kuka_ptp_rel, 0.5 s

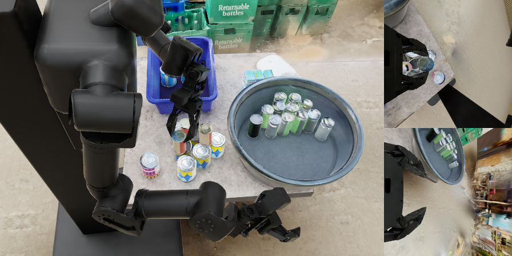R joints 7 -6 -17 -116 11 45 41, 488 -321 206, 79 23 -57, 28 -96 -1, 95. L joints -13 42 -56 -132 -29 30 -81, 164 5 185, -32 -43 -84, -81 59 0, 49. Camera 136 -694 1222, 6 58 -81, 99 -11 0

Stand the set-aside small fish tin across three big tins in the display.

L: PTP_REL {A1 -2.86, A2 -2.39, A3 1.29, A4 5.17, A5 1.70, A6 -1.36, A7 -0.39}
L: GRIP(38.1)
